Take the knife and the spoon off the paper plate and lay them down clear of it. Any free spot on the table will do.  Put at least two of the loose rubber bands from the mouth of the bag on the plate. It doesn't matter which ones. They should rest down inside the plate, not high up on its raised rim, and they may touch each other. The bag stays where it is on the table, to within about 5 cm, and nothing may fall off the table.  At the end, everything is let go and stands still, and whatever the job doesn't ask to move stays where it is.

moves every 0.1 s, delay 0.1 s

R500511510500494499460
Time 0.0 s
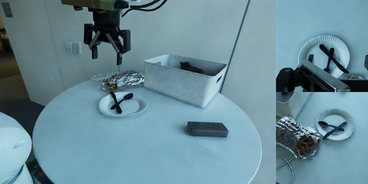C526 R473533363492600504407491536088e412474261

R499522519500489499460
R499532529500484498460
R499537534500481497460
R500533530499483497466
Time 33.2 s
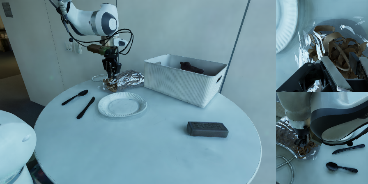C526 R462574437500600500426500567040e434471326

hold
hold
hold
hold
R499500499499500500460
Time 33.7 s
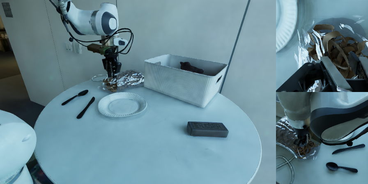C526 R463574437500600500426500567040e434472326

R499500499499500500460
R500500499499500500463
R500500499499500500473
R500500499500500500483
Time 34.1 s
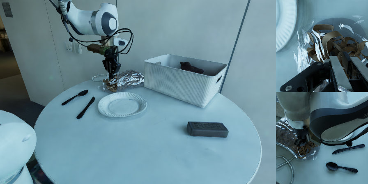C526 R462574437500600500426500567010e434472326

R500499499500500500490
R500499499500500500490
R500499499500500500490
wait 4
R502482494
R504465490
R503466490
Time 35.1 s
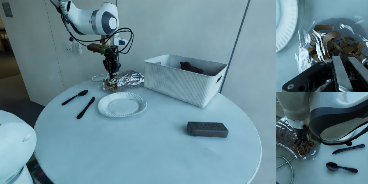C526 R463571437500600499426500567010e434471325

R502474492
R499488494
R498497496
R499501497
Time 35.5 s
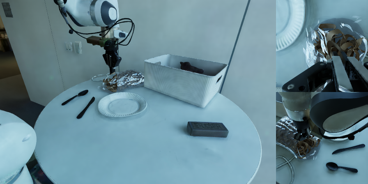C526 R464564435500600500426500567010e433470322

R499501497
R499501497
R499501497
R499501497
R499501498
R499500498
hold
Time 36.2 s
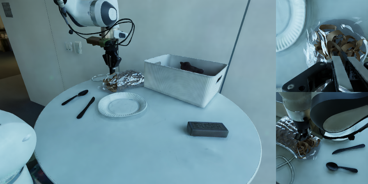C526 R464565435500600499426501567010e433470322

hold
hold
hold
hold
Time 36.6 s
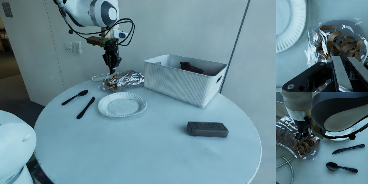C526 R464565434500600499426500567010e433470322

R499501502
R500501502
R500501502
R500501502
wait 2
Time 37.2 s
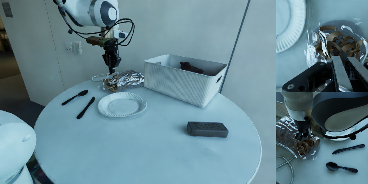C526 R463565434500600500426500567010e433470322

hold
hold
R507503488500499500490
R514507475500497500490
R514506474
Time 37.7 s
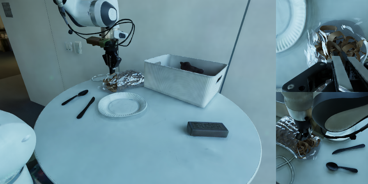C526 R465566433500600500425500566010e433469320

R516506467500497500490
R517505463500496500490
R519506459501496500490
R521507455501495500490
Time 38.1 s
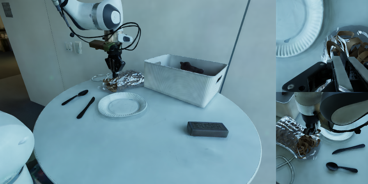C526 R471569424499600499423500564010e432468315

R521507454501495500490
R520507454501495500490
R519508454501495500490
R519509455501495500490
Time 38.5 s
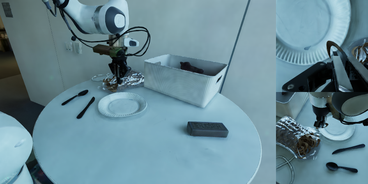C526 R478572411499600499420500560010e431466308

R519509458501495499490
R517513462501496499490
R515515467501496499490
R512516472500497499490
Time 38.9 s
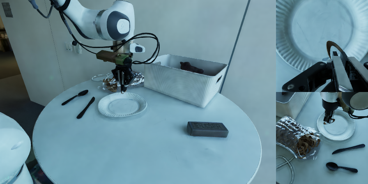C526 R483576399499600500418499557010e430466303

R509511481
R506510488
R505510493
R505511494
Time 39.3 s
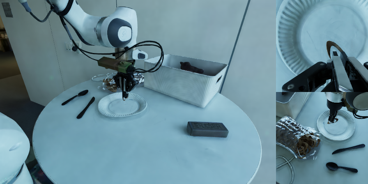C526 R485581395498600500417499556010e429465301

R506511495
R507509496
R507509497
R507509499
